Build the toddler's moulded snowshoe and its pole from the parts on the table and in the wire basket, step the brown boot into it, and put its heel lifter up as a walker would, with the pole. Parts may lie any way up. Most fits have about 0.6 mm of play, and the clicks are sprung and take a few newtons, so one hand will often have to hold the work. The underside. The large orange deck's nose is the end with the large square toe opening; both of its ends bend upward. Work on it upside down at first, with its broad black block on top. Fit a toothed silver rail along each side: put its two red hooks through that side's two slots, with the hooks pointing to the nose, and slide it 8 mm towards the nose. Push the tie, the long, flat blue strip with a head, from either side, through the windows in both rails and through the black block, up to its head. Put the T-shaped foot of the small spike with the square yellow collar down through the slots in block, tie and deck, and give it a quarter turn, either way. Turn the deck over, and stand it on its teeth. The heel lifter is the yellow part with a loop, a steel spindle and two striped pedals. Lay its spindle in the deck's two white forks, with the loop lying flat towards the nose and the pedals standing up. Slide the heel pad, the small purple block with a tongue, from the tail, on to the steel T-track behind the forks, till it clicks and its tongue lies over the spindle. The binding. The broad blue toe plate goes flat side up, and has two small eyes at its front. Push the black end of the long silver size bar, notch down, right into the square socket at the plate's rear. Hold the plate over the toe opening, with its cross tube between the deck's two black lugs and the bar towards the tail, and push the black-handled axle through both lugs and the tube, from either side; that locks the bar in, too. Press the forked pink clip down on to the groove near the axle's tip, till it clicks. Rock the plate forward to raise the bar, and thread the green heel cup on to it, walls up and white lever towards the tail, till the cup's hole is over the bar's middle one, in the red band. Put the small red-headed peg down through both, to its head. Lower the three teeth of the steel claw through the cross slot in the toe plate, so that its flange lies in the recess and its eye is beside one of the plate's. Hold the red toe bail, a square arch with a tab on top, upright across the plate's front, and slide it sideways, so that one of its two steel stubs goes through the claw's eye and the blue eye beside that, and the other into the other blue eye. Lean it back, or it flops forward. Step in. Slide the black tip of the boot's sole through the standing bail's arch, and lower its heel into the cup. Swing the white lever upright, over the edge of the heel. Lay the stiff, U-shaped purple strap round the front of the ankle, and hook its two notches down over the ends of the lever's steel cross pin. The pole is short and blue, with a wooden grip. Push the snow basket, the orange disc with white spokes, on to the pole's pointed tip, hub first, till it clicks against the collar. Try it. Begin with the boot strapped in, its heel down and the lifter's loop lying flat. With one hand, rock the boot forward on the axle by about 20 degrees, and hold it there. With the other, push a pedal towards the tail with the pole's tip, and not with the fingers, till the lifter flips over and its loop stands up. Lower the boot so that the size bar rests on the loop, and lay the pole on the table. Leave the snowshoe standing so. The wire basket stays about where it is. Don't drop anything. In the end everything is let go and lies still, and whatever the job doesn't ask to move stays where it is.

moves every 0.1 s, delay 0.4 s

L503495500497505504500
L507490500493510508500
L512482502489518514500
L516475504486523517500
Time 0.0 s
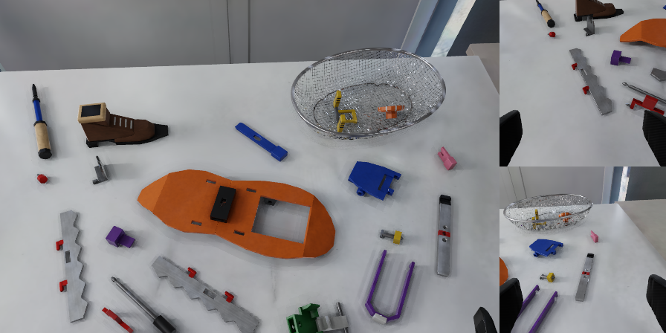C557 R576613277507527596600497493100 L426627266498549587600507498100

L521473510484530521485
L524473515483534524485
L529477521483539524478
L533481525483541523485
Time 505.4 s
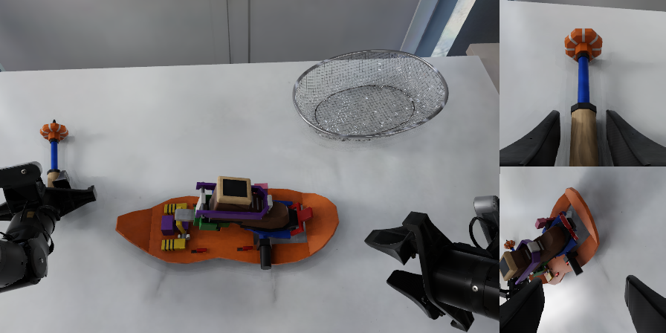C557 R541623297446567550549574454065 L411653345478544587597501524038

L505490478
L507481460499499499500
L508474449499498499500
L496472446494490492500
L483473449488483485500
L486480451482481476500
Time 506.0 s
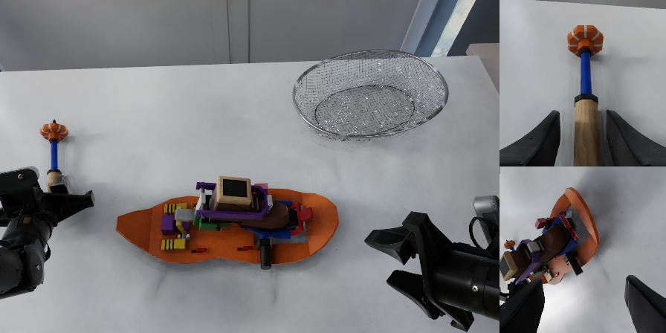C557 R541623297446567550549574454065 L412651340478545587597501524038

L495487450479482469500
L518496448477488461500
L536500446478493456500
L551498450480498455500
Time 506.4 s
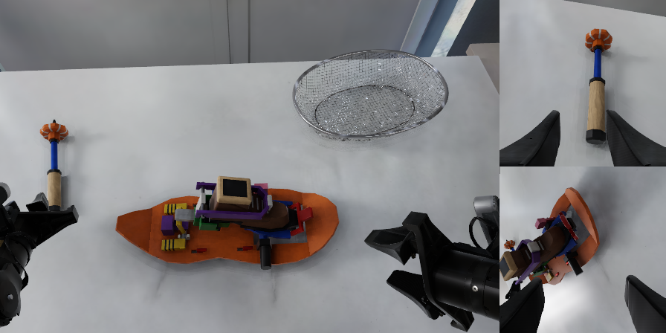C557 R541623297446567550549574454065 L411640324474551582594493534038

L544496467488502466500
L555488471491505463500
L560478473494508462500
L567470471494510459500
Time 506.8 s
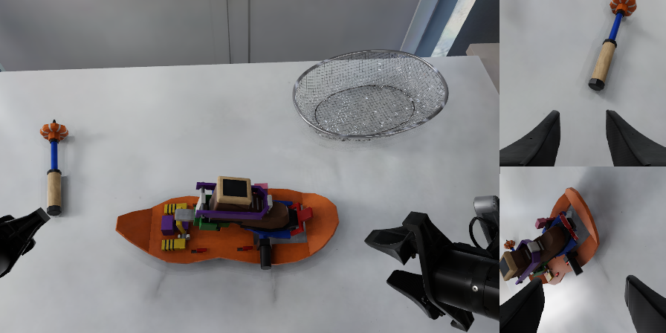C557 R541623297446567550549574454065 L416636308488575565578467553038

L559469476497510464500
L549470482499509470500
L530480489500506482500
L518489494500505490500
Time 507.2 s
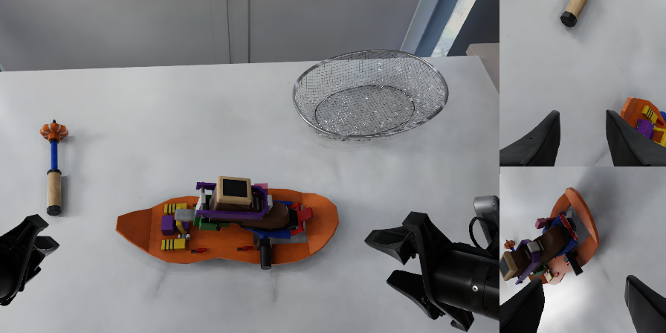C557 R541623297446567550549574454065 L431631300521578559561443555038

L509495496500503495500
L507497497500503497500
L506497497500503497500
L507497497500503497500
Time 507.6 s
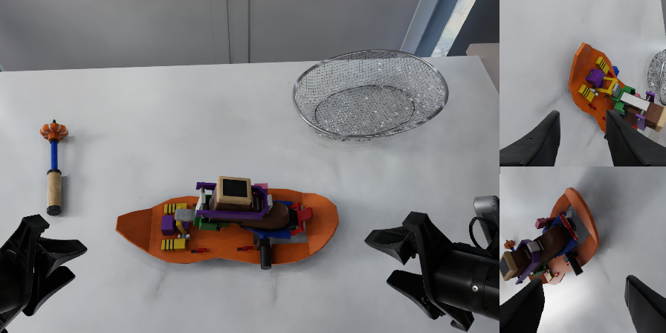C557 R541623297446567550549574454065 L444623295545569557546428552038

L506498498501502498500
L503499499
hold
hold
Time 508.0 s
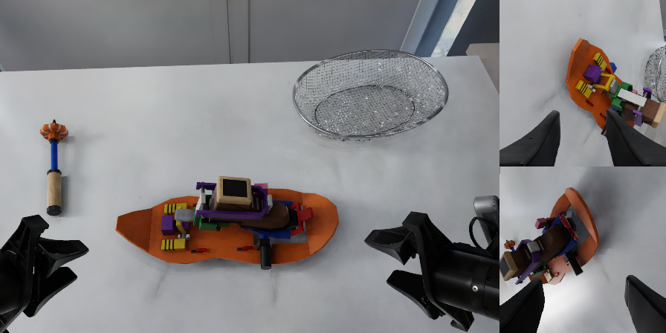C557 R541623297446567550549574454065 L445623295547568556545427551038

hold
hold
hold
hold
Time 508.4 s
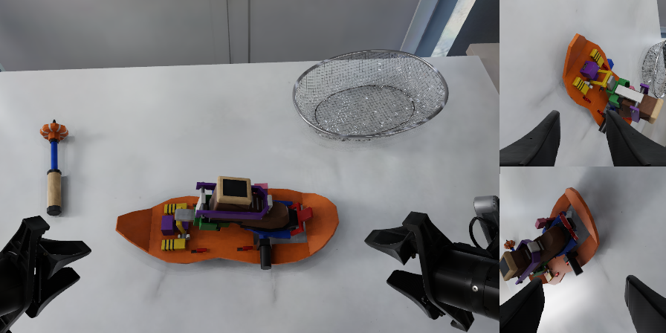C557 R541623297446567550549574454065 L446622295548567556544426550038

hold
hold
hold
hold
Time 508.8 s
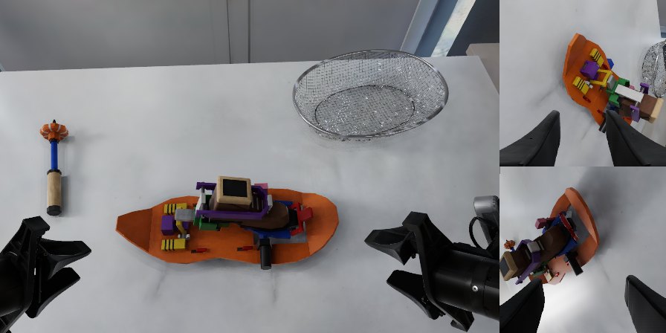C557 R541623297446567550549574454065 L446622295548567556544426550038

hold
hold
hold
hold
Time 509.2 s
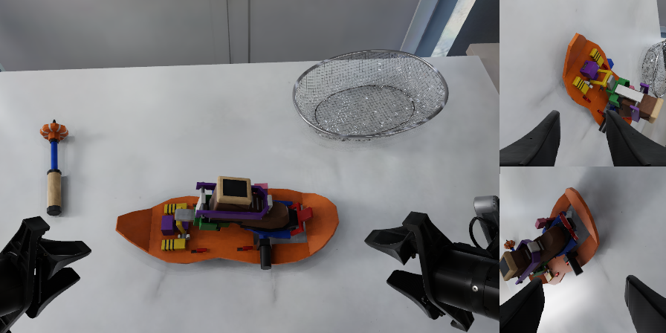C557 R541623297446567550549574454065 L446622295548567556544426550038

done
